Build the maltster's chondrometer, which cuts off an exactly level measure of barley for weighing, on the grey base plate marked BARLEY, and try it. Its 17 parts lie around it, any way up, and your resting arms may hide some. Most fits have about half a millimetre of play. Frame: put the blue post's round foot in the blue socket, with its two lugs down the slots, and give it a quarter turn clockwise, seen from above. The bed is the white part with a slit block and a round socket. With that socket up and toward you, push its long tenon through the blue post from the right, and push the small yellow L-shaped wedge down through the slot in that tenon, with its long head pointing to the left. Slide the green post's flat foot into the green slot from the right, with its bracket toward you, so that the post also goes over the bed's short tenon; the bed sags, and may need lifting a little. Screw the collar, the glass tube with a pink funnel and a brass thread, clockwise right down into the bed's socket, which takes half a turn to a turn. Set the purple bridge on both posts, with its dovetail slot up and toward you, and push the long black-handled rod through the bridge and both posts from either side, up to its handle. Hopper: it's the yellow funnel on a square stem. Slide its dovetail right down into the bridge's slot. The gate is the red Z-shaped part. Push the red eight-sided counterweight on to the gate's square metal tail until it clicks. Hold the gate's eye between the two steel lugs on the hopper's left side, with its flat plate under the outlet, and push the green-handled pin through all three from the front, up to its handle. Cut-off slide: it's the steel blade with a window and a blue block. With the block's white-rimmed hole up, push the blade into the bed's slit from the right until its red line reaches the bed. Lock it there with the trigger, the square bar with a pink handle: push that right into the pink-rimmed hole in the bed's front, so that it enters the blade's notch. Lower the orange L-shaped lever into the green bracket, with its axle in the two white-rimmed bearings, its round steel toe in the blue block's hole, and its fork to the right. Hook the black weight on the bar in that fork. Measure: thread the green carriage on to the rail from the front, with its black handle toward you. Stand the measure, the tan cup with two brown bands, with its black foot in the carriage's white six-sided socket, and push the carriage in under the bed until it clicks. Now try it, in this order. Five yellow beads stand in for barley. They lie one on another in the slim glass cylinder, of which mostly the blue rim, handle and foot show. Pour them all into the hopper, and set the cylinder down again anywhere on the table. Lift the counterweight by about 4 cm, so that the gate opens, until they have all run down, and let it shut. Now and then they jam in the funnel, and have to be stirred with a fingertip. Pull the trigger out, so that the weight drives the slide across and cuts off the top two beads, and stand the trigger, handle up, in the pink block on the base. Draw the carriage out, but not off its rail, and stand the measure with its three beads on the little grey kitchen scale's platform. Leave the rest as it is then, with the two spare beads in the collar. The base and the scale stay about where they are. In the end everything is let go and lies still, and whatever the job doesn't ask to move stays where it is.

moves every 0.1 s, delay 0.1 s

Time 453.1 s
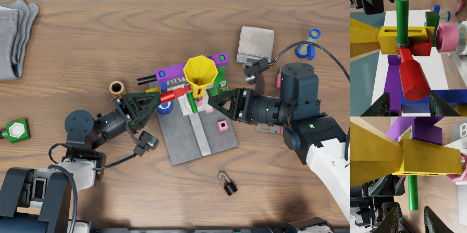C572 R521676314414540531547587516024 L492683321585499553499600504034

L492496490502503500500
L492495491502503500500
L492496491501503500500
L494495492502503500500
